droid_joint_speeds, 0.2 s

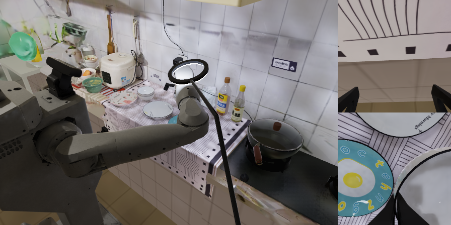R joints -96 -37 91 80 -3 -17 86, 705 -120 138, 13 7 -99, 88 44 14, 3. L joints -32 7 4 -120 0 27 -2, 429 290 -217, 87 9 -48, 1 -99 -16, 89. Torso joints -520. Base. Camera -219 -811 838, 63 54 -56, 65 -76 0

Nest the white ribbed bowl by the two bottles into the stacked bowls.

[0.00, 0.20, -0.01, -0.02, -0.01, -0.07, -0.01, 1.00, 0.00, 0.00, 0.00, 0.00, 0.00, 0.00, 0.00, 0.01, 0.000, 0.000, 0.000, 0.00]
